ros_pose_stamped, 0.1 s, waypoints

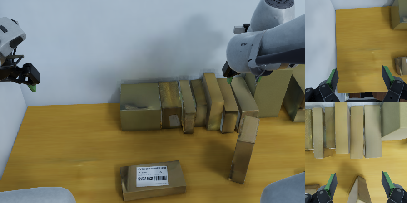R 505 -288 269, 36 -1 -93, 1 -100 2, 88. L 350 367 381, 46 0 -89, 2 -100 1, 88. Camera -330 53 892, 77 -4 -64, -6 -100 0
right_pose: {position: {x: 0.5048, y: -0.2878, z: 0.2689}, orientation: {x: 0.983, y: 0.007, z: 0.182, w: 0.007}}
right_gripper: {position: 0.0876}
left_pose: {position: {x: 0.3500, y: 0.3666, z: 0.3815}, orientation: {x: 0.971, y: 0.009, z: 0.239, w: 0.003}}
left_gripper: {position: 0.0876}

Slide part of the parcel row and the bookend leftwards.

right_pose: {position: {x: 0.5764, y: -0.2553, z: 0.2187}, orientation: {x: 0.985, y: 0.000, z: 0.171, w: 0.004}}
